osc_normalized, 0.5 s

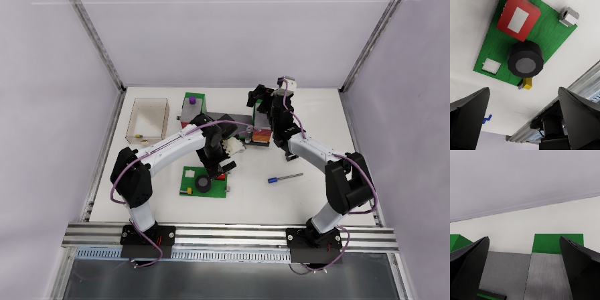R 480 -114 244, 98 15 -9, 11 -92 -37, 89. L 221 81 130, 3 -11 -99, -88 -47 2, 86. Camera -173 12 956, 50 1 -87, 2 -100 -1

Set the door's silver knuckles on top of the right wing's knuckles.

[0.000, 0.000, 0.000, 0.000, 0.000, 0.000, -1.00, -0.023, 0.010, -0.162, 0.003, 0.013, -0.003, -0.95]
